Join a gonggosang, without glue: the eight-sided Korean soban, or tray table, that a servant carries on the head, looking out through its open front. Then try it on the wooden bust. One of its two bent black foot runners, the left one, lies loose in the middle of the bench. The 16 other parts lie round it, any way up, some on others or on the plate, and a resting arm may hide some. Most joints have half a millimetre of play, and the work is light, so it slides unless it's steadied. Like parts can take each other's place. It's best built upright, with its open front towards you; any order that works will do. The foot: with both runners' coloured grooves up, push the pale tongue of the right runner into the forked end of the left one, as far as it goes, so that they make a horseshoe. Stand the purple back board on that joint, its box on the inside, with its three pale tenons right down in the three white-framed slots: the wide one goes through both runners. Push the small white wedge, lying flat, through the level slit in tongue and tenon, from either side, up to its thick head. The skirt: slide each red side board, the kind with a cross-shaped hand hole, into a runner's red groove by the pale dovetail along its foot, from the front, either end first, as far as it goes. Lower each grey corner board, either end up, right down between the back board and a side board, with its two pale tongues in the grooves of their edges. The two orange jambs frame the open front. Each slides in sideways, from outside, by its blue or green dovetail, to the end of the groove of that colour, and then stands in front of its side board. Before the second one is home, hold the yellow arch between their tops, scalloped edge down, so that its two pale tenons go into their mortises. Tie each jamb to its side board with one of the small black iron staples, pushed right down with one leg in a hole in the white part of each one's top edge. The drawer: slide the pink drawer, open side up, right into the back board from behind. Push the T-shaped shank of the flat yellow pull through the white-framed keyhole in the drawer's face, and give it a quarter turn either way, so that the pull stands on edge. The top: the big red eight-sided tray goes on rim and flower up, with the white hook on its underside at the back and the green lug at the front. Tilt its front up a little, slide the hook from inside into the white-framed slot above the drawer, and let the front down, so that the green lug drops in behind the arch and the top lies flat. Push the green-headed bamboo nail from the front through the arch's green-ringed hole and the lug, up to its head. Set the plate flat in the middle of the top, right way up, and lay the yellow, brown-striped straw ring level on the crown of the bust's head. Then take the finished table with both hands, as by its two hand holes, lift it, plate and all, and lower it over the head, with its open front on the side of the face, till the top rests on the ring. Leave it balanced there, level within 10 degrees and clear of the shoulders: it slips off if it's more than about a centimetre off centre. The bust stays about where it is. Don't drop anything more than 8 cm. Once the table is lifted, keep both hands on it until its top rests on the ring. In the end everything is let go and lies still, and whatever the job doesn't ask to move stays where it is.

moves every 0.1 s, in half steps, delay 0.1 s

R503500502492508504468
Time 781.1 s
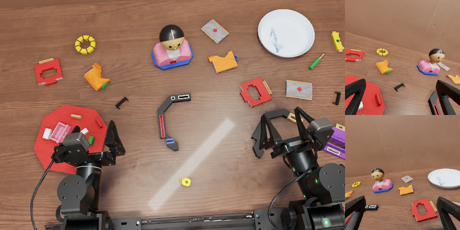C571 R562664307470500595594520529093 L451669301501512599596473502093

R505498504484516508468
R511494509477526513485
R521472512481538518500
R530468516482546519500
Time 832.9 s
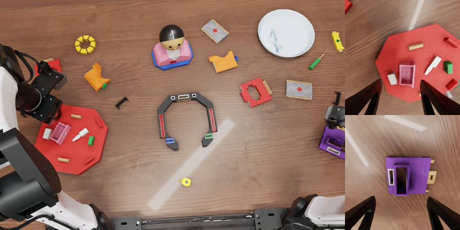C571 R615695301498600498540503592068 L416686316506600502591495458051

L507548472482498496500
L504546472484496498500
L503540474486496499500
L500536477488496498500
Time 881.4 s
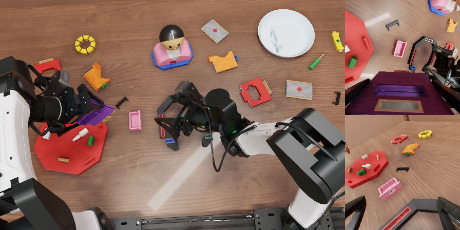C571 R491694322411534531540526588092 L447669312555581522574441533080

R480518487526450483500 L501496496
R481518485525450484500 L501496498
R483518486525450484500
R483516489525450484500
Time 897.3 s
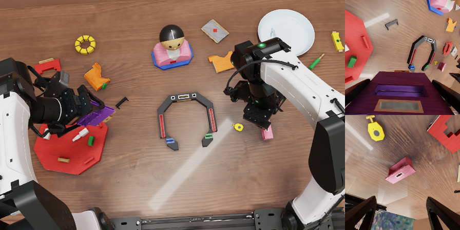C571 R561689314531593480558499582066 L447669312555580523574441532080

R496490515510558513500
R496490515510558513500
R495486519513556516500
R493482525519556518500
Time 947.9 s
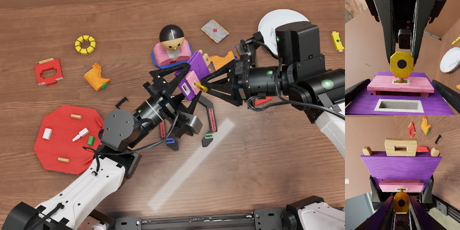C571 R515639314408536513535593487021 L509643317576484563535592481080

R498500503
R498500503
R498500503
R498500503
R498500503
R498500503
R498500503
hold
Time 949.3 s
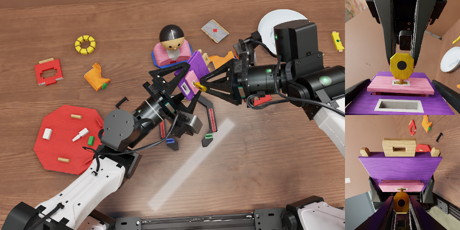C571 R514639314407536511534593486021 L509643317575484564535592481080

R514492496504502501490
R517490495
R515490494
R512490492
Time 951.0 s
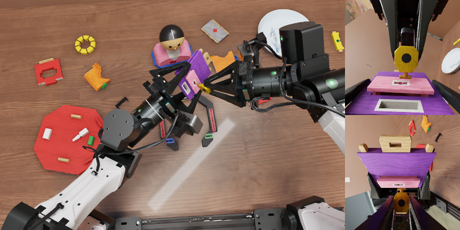C571 R516638313407536512534593487021 L509642317576483563536592482080

L500508500
L500508500
L500508500
L500508500
L500508500
L500508500
L501508498
L501506498
L500506500
L500506500
L498504499
L500502497
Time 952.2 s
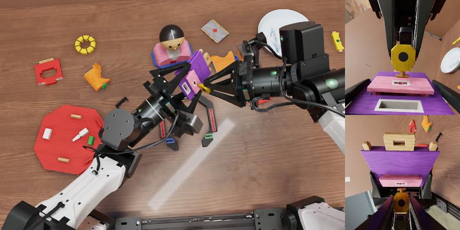C571 R516638313407536512534593487021 L510643317576484563535592481080

hold
hold
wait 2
R497500500500498503490
R493500499
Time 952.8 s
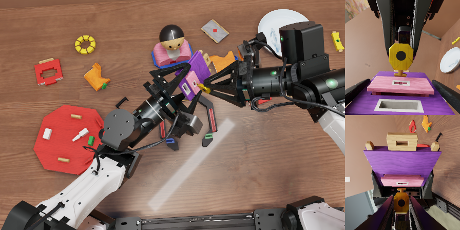C571 R516638313407535512534593488021 L509643317576484563535592481080

R494504498
R497506498
R498508499
R498508499
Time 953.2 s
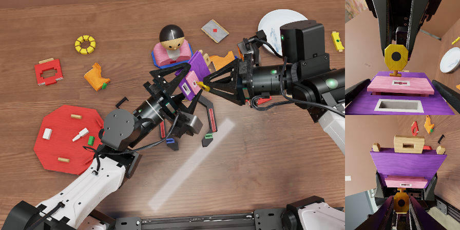C571 R516637314407534512533594490021 L509643317576484563535592481080

R498508499
R498508499
R498508499
R498508499
R498506499
hold
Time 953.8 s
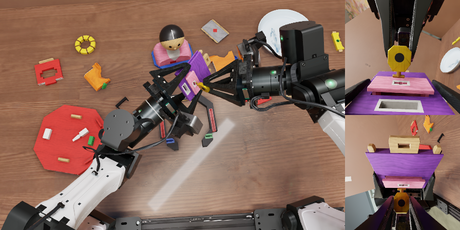C571 R516638313407534512533594488021 L509643317576484563535592481080

hold
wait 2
R497502500500502497490
R493504502
R492504507
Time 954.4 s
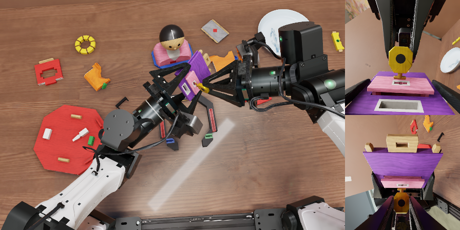C571 R515638313407534511533594488021 L509643317576484563535592481080

R495506509
R496510512
R497510510
R500512510
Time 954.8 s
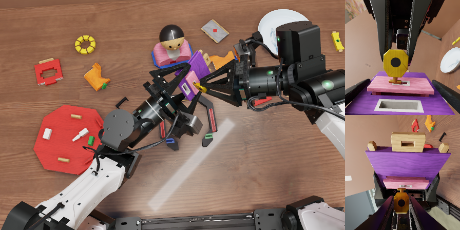C571 R514637313407534511532594489021 L509643317576484563535592481080

R500512510
R500512510
R500512510
R501512511
R501510508
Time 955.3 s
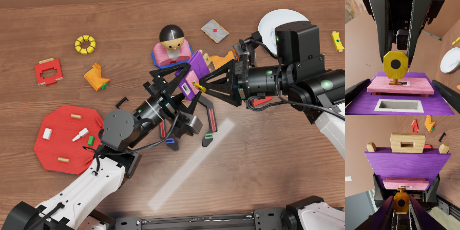C571 R514638313407534512533594488021 L509643317576484563535592481080

R501506506
R502504504
hold
hold
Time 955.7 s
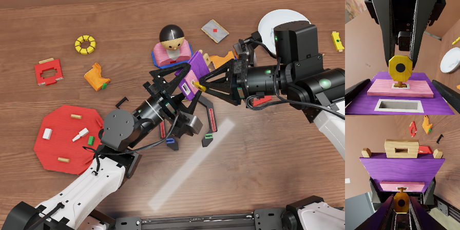C571 R514639314407536513534593487021 L509643317576484563535592481080

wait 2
R500498500
R499498502501498496490
hold
R496494505
R495490506506500499490 L499492502
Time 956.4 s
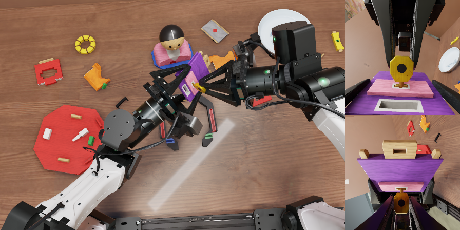C571 R514640314408537512535592485021 L509644316576485563535592480080

R495490506506500499490 L499492502
R495492506 L500492503
R495490506 L502492501
R496490505 L500492503
R496490505 L499492502
R496490505 L499494502
R496490505 L502494501
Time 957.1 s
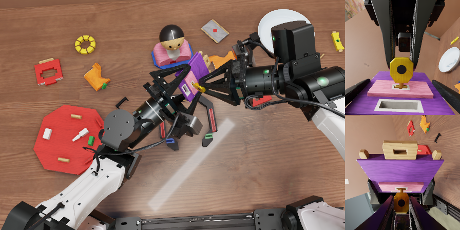C571 R514640314408537512535592486021 L509644317576485563535592480080

R498490503 L502494501
R500494503 L502496501
R500494503
R500494500
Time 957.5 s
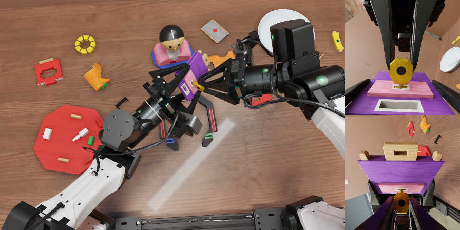C571 R513640315408538512536592487021 L509644317575484564535592481080

R500494500
R501496498
R501496498
hold
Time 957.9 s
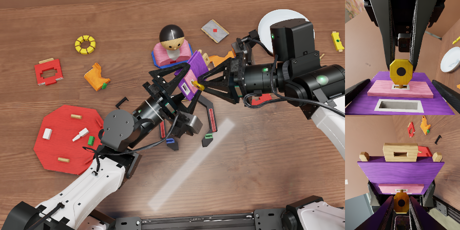C571 R513639315408537512536592487021 L509643317575484564536592481080

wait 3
R499500504500496500490
R495502509499494502490
R491506511499494502490 L501502498
R488512506 L502504497
R489514507 L504502495500502500490
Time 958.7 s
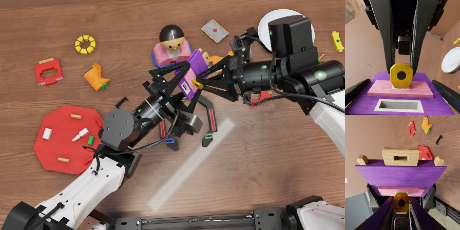C571 R513639316408537511536593488021 L509642317575483564536592482080

R488516511496500499490 L505502494
R487520510 L507502491
R486524512495500496490 L512500489502508501490
R487524510494500495490 L514500486502510501490
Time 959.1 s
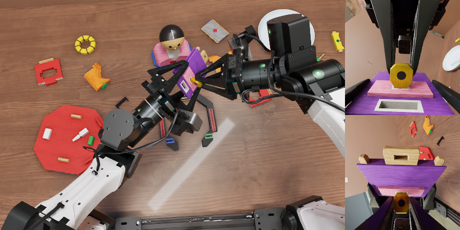C571 R512639317407536511535593490021 L508642318573483566537591483080

R488524508492502497490 L515500484502510501490
R491520505494502495490 L516498482502512501490
R492520504494502495490 L516496480502512501490
R492520504492502497490 L519496479502512501490
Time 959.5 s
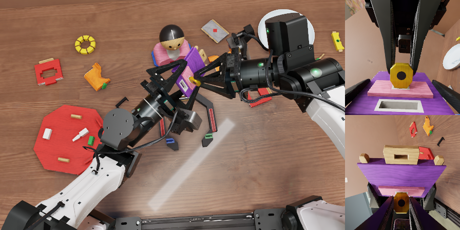C571 R511639318407536511535593490021 L508643319572483567537591483080

R492520504492502497490 L516496480502512501490
R492520504492500497490 L516496480502512501490
R492520504495500496490 L516496480502512501490
R495516503 L512496484502510501490
R498510503497500498490 L509496489503506500490
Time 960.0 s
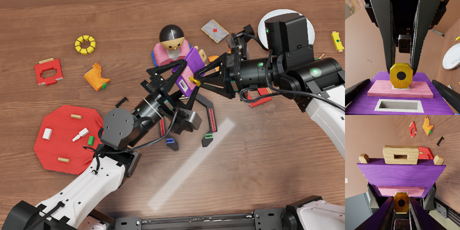C571 R511640318407536510535593489021 L508643319572484567537591482080

R499506502498500499490 L505496494502504501490
R500502503 L501498498500502500490
R502500501500500500490 L499498502500500500490
hold
hold
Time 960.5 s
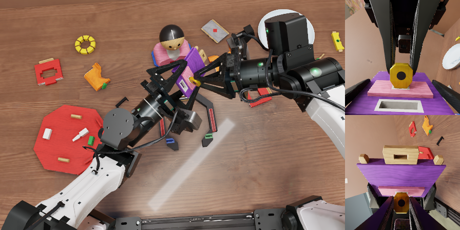C571 R511640318408537510536593489021 L508643319573484567537591482080

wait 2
R500500503513494493490 L500500500488506508490
R498500503524488486490 L503502500479512517490
R494494501533482481490 L499496494477514520490
R493488499542478480490 L499490492478516521490
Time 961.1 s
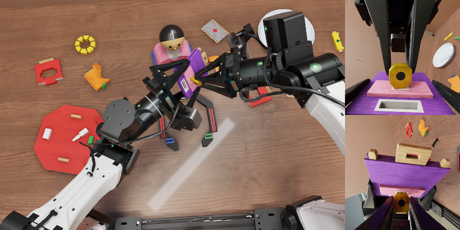C571 R512641318410542510541591492021 L509645319576497565530591470080

R493490499546476478490 L499490492477518523490
R494492501546476478490 L498492493479520524490
R494494501546476478490 L498492493480520522490
R496494502546476478490 L501494493480520522490
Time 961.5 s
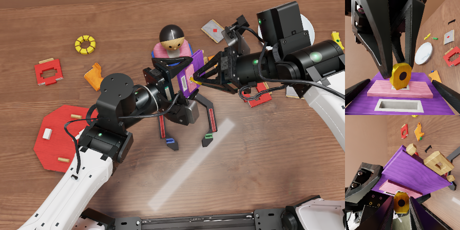C571 R512640318414551509551585511021 L508644318580517557516586452080

R498498503546478475490 L501496496480520522490
R499502504542478472490 L500502500479520524490
R499504504542480472490 L498504499479522524490
R499504507542480472490 L499502502480522522490
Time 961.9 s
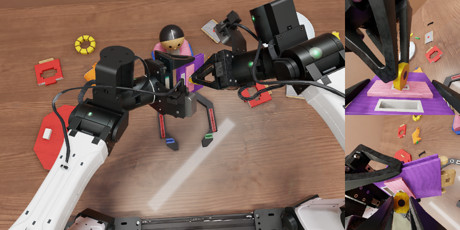C571 R511638318421560511559572537021 L507643317581540542498575434080

R501504506531486481490 L500500503490516515490
R502504507518492487490 L500500503502512507490
R500508503508496493490 L500502500505506504490
R500508500502498494490
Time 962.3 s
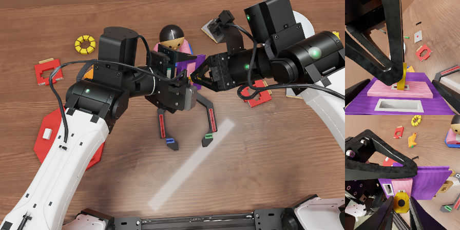C571 R511637319425564515562560551021 L507642317581549534488569428080

R500508500 L498504499
R500508503
R500508503
R500506503
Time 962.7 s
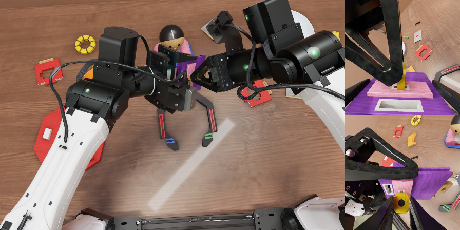C571 R510637318426565515562559552021 L507643317581549533487570429080

hold
hold
hold
R500502500500500500520
R500502500500500500520
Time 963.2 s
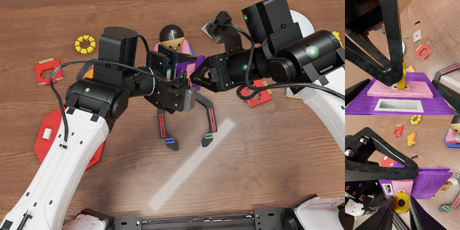C571 R510637319426566514562559552023 L506643317581549533486570429080

R500502500500500500516
R500496497 L495506503
R499494494 L493510505
R499494494 L493510505
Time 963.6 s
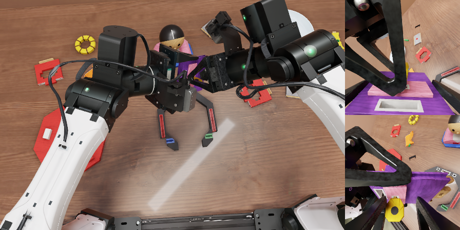C571 R511638319427567515563558552040 L507642317582548531486570430080

R507478491502498507500 L496508505
R518460487504498511500 L496508505
R524454483504498508500 L496508505
R528446481505498509500 L496506502
R530438485508498509500 L497506500
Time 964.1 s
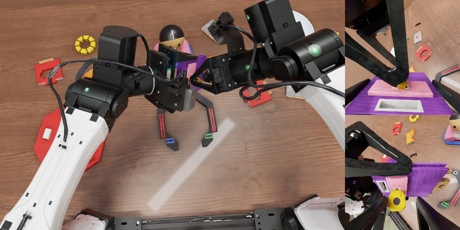C571 R512637318427567513563559551040 L507642317581548533486570430080

R535438485509498507500 L500506500
R547472486511500499520 L491500495493494499490
R555508485512500489520 L481498492488488498490
R561536484511500480510 L476492489486484499490
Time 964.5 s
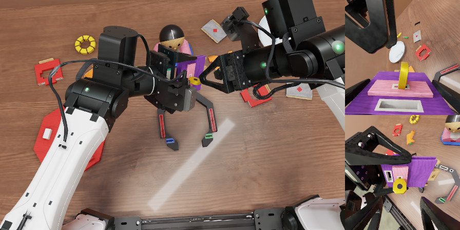C571 R518632316427566514563558552054 L506643317580550533487568428080

R566562484514502473500 L467490487481480498490
R570572489522502469500 L460492489476476499490
R565560493524502473500 L464490494478476498490
R557562489525500471500 L466488498477476497490
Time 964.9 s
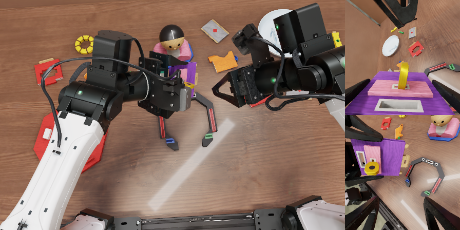C571 R526641314435573519568546556059 L502645314576556532492558419080

R551574487525500469500 L466482498478474495490
R542572485519500469500 L470480499482476496490
R537576486521502468500 L470482499482474496490
R528582487523500467500 L470484499480472497490
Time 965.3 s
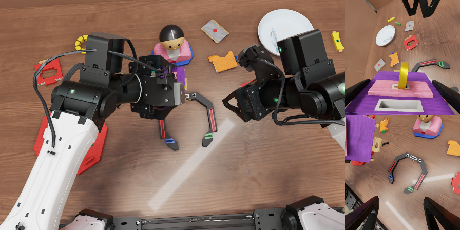C571 R532650313445578529573529562059 L498646313572562532502544410080

R530576485519502469500 L472482500482474496490
R526580487521506471500 L475490506481472498490
R517584491524508470500 L475498509478472498490
R517578488518510474500 L477502510478474498490
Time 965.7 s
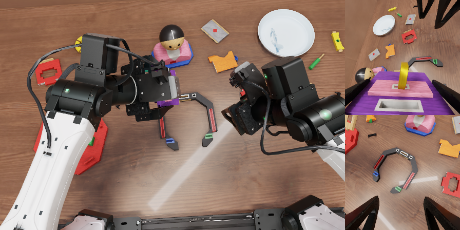C571 R533662311454580538574511566059 L494647313567567532513532406080

R516582492516514474500 L477502510480472499490
R511582496518514474500 L478504511478472498490
R508592493518514471500 L478506511477470500490
R517566495510514477500 L483502512483478499490
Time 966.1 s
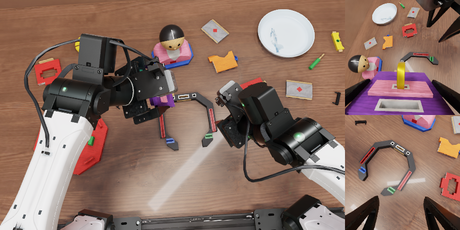C571 R530674309463580546573494568059 L492649313563571532524521405080

R513568500515516478500 L490504510482476501490
R498574503523514477500 L492506507479472501490
R498580496520514475500 L495506506480474499490
R501584498522516472500 L493508509479470501490
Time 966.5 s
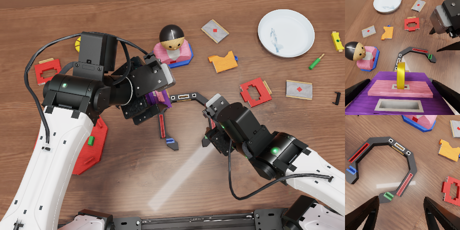C571 R525684308470578555572480567059 L490650314558576531536511407080

R494576508528518474500 L494510511479468501490
R498570506527516476500 L494508511482470501490
R496552512526516477500 L492512514479464501490
R484530520529514482500 L492516517476458504490
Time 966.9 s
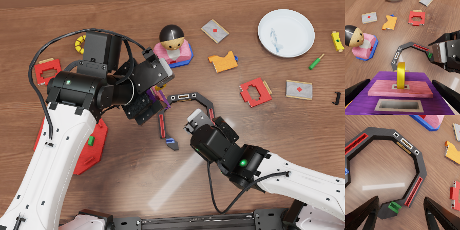C571 R519695308478573565569464563059 L489653314552580530549502413080

R491516518523514487500 L496522518473454504490
R505500517515514494500 L498524519473450504490
R508484516512512502500 L502524527478448505490
R502482514508510503500 L505522535481446505490
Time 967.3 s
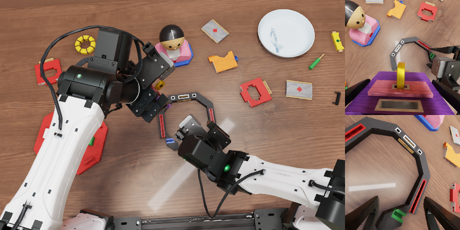C571 R517700308485569571566454559059 L489657316544585529563493423080

R500484513506508505500 L509526537483444505490
R498486512506508505500 L511528537485442506490
R502490507505508504500 L516532538485442506490
R501492506503506502500 L519532543488442506490
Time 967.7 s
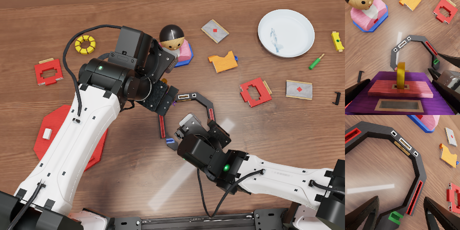C571 R517699309486567573568453556059 L492663321532591527582487444080

R500496503 L523534549491440505490
L527538550492438507490
L533540552495438509490
L536542554497438510490
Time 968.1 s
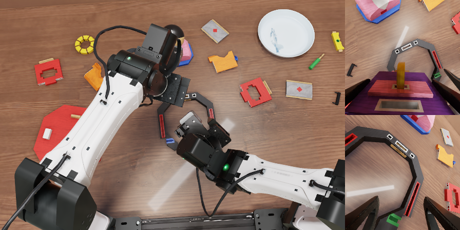C571 R517697310487566574570453554059 L497671327521594525594487469080

L537544553498438512490
L532544546500442510490
L523534536501452508490
L516526531504460508490
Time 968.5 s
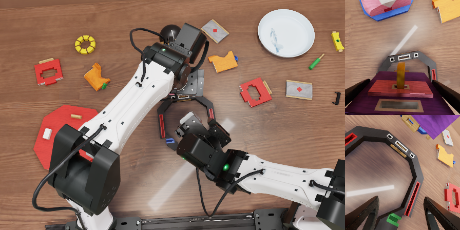C571 R517698310487566574570453554059 L504679333510596525599491492080

L515518530504468508490
L516514528505474507490
L511512522505480507490
L502512514503486505490
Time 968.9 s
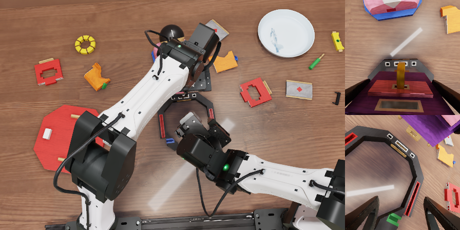C571 R517698310487566574570453554059 L507683337504597525600494507080

L495512509502492504490
L494516508499494504490
L492520507
L492524507496498505490
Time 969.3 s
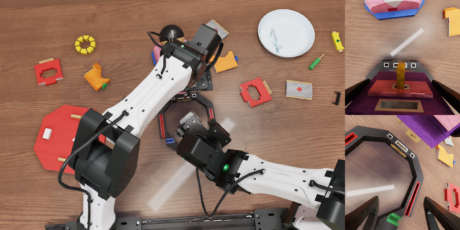C571 R517698310487566574570453554059 L508685338502597525599495512080

L493522505
L495516503
L496512505
L496510505
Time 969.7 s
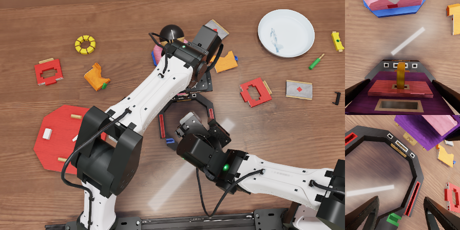C571 R517698310487566574570453554059 L508687337501597524599496512080

L496510505
L496510505
L496510505
L496506505
L496502505
L496500502
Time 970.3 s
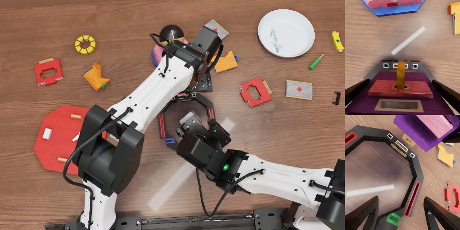C571 R517698310487566574570453554059 L508688338500597523599497512080

L496500502
L496502502
L497502500
hold
